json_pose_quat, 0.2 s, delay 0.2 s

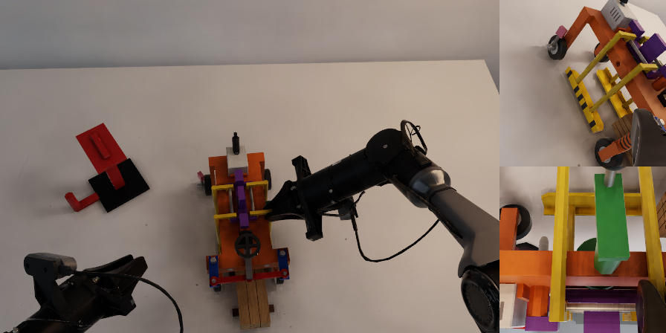R 358 -24 125, -6 76 -65, -100 -8 -1, 8. L 252 188 182, 73 -57 -38, -34 -78 52, 19. Camera 15 26 813, 54 -2 -84, -3 -100 0
{"right": {"position": [0.358, -0.024, 0.125], "rotation": [0.284, -0.669, 0.616, 0.305], "gripper": 0.008}, "left": {"position": [0.252, 0.188, 0.182], "rotation": [0.329, 0.830, -0.027, 0.449], "gripper": 0.019}}

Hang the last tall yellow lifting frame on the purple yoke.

{"right": {"position": [0.357, -0.030, 0.131], "rotation": [0.285, -0.669, 0.615, 0.305], "gripper": 0.019}, "left": {"position": [0.257, 0.172, 0.186], "rotation": [0.334, 0.830, -0.092, 0.436], "gripper": 0.023}}
